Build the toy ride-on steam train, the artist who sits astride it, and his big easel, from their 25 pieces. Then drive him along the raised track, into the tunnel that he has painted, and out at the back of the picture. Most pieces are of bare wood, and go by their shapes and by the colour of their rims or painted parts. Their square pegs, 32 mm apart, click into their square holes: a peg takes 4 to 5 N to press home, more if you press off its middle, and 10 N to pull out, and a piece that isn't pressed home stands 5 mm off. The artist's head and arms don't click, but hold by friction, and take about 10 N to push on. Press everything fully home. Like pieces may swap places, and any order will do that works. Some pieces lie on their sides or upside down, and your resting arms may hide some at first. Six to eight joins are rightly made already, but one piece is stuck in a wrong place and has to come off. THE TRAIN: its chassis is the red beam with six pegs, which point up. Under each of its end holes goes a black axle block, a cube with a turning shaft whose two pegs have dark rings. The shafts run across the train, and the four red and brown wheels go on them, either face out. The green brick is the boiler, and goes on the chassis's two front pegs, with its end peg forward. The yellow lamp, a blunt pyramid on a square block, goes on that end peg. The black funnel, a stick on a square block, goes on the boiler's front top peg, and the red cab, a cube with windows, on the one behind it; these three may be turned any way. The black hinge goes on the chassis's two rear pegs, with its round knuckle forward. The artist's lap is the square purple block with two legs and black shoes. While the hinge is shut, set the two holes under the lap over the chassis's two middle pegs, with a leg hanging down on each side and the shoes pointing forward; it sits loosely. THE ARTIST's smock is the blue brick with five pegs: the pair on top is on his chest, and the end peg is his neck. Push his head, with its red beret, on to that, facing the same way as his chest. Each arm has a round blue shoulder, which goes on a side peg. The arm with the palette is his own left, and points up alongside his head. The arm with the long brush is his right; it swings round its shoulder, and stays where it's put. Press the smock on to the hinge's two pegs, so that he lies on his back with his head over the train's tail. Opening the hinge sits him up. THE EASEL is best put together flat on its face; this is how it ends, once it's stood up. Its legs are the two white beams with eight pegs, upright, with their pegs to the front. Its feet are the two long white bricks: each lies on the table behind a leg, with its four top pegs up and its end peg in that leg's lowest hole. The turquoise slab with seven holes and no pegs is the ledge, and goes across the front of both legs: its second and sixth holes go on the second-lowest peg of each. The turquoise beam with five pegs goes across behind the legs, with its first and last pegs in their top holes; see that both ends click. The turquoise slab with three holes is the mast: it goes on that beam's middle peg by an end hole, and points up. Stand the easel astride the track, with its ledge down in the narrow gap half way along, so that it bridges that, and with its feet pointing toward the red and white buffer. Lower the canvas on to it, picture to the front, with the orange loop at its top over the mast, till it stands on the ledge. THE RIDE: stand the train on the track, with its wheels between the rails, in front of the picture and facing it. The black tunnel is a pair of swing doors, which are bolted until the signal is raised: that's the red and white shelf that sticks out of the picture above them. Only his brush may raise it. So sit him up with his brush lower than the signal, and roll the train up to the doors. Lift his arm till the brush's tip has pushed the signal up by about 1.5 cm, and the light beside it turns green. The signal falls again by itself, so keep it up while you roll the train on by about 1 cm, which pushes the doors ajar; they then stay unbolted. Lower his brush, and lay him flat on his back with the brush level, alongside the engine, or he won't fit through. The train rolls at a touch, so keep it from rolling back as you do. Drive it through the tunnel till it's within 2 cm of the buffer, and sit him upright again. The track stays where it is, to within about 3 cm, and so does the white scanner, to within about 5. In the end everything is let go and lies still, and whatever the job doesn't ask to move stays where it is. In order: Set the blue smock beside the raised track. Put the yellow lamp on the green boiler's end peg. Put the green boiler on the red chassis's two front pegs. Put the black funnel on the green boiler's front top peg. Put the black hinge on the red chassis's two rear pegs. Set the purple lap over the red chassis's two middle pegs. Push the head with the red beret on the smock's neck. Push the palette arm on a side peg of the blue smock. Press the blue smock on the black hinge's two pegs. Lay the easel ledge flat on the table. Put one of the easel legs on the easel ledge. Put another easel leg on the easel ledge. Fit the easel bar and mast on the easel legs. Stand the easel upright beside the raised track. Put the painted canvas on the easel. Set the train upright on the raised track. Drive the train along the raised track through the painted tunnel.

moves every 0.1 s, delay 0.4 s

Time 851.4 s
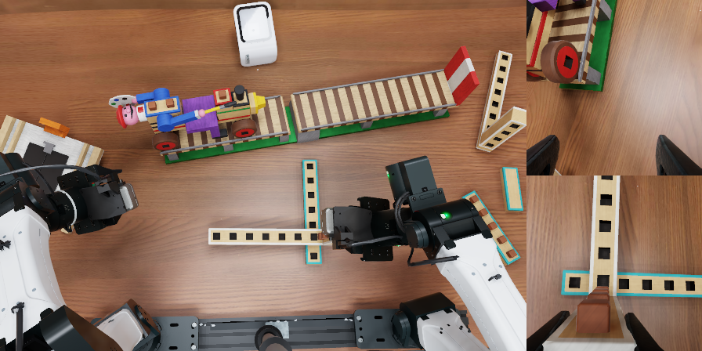C571 R533694288442581509499488599031 L438691307548572550532539413057

R505507495497500497490
R505507495497500497490
R505507496497500497490
R505507496497500497490
R505507496497500497490
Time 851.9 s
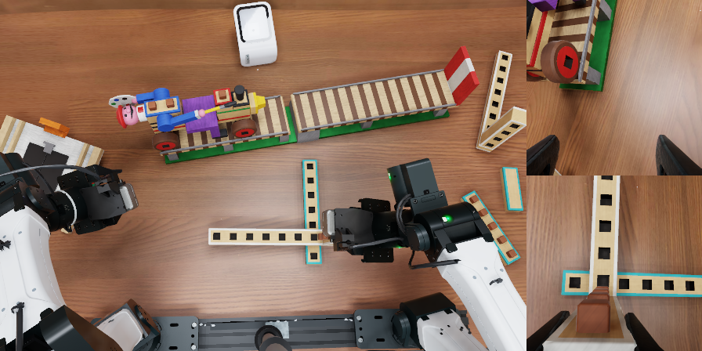C571 R534695288441581510499488599031 L438691307548572550532539413057

R505507496497500497490
R505507496497500497490
R505507496498500497490
R504507497498500497490
R504507497498500498490
R504507497498501498490
R504507497498501497490
R504507497498500497490
R504507497498501497490
R506508495496501496490
R507510493495502496490
